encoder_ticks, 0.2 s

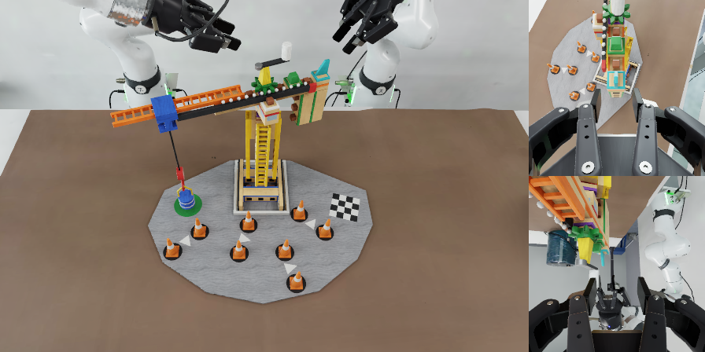R joints 13 -14 -1 -110 59 93 85, 416 -76 466, -21 83 -51, -97 -23 2, 50. L joints -42 -36 12 -125 -18 116 47, 394 148 441, 19 -54 -82, -94 -33 0, 40. Camera 1055 -45 890, -59 4 -81, 3 100 3
2197,1884,2037,796,2719,3102,3019,50,1565,1637,2189,622,1838,3371,2588,40

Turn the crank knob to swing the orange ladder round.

2220,1967,2066,896,2735,3138,3053,50,1567,1638,2188,625,1839,3370,2587,40
